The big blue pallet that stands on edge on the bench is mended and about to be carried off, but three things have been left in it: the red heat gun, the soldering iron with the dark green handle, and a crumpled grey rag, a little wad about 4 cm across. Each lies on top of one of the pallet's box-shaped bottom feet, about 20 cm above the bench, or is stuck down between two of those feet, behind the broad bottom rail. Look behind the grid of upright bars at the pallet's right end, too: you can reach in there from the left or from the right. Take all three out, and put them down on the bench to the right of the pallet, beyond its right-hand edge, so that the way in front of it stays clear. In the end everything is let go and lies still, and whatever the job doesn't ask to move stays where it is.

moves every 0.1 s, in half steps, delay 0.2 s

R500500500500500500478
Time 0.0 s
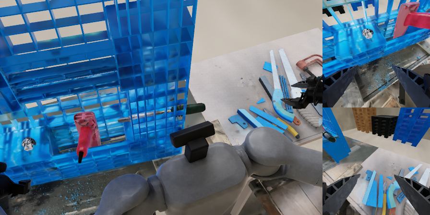C555 R617758451437559551563500577082e639711344 L386756361508581558599501485082e438690274

R500500500500500500478
R500500500500500500489
hold
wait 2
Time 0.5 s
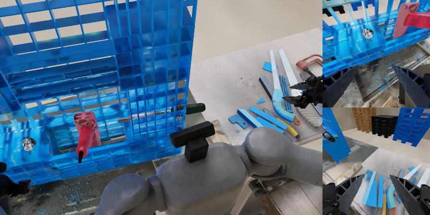C555 R617758451437559551563500577061e640711344 L386756361508581558599501485082e438690274

R486500504499498502500e502504505
R450504517498490508500e507514524
R400508531497480514500e513528552
R351504539494470520500e515536578
R311494536494460520500e512536601
R285482522493452517500e504530620
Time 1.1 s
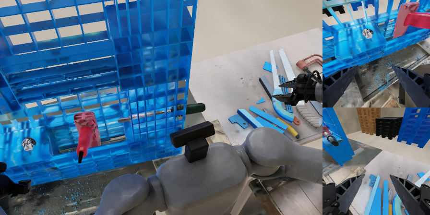C555 R604759455429555544556507582061e641714351 L386756361508581558599501485082e438690274

R274470500493448512500e493518632
R277462477494444503500e481500639
R293462451495442493500e469480640
R318466433499446484500e459460630
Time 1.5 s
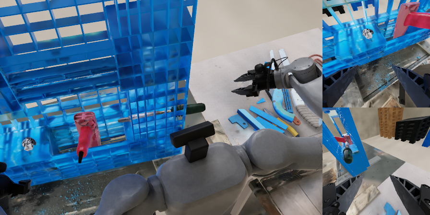C555 R562756457414549515526518595061e641719374 L386756361508581558599501485082e438690274

R353476422501450478500e452444613
R387494418499456472500e448436595
R423494432504466471500e448426572
R451494447510474473500e456430549
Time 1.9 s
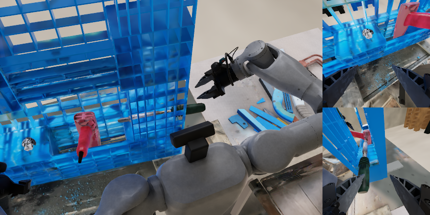C555 R529752444421559483494521598061e633711398 L386756361508581558599501485082e438690274

R470500462508480477500e465446531
R485502476506488485500e476466519
R494500490503496495500e490484506
hold
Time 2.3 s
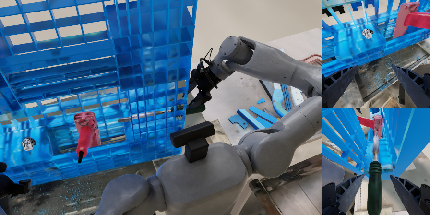C555 R520752434436572473481519596061e625700408 L386756361508581558599501485082e438690274

hold
hold
hold
R484520492e491498509
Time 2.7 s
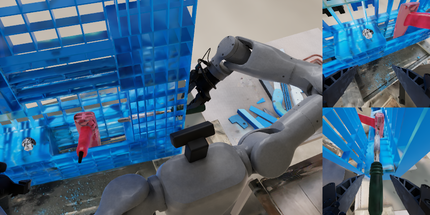C555 R519752433438573473481519596061e624698409 L386756361508581558599501485082e438690274

R457554479e478496525
R455566469e473498529
R479538475e485500515
R496510491
hold
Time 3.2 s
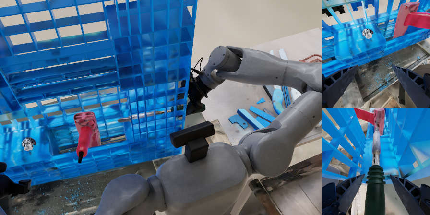C555 R513760430437574474481518597061e621698412 L386756361508581558599501485082e438690274

hold
hold
R497500501499500502460
R499500502499502502460
R500500500500502500460
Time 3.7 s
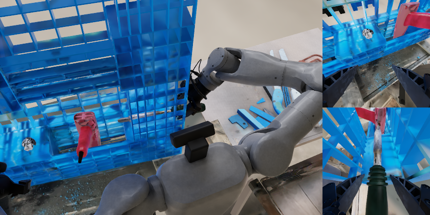C555 R512761429438573473481519596054e621698412 L386756361508581558599501485082e438690274

R500500500500500500460
R500500500500500500460
R500500500500500500460
hold
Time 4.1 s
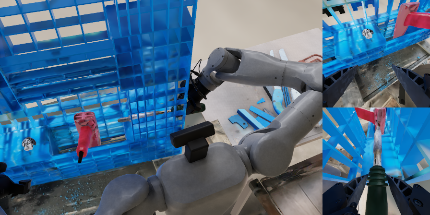C555 R512761429437573473481519596043e621698412 L386756361508581558599501485082e438690274

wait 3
R504488500
R506476501
R506466501
R504464502
R502476501
R500490500
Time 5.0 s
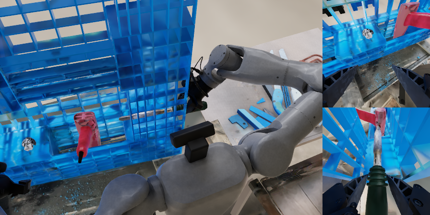C555 R514757429438574473481519596043e622698411 L386756361508581558599501485082e438690274

R500496500
R498496499
R498496499
R500496500
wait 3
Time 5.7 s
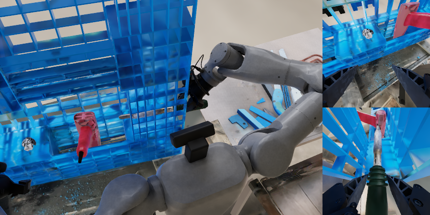C555 R514755429438573473481519596043e622698410 L386756361508581558599501485082e438690274

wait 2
R503494504503500504490e507506495
R512484515508498511490e520518483
R528472528515498519490e536534467
R550464542522498523490e549552449
R571464549530498525490e555566434
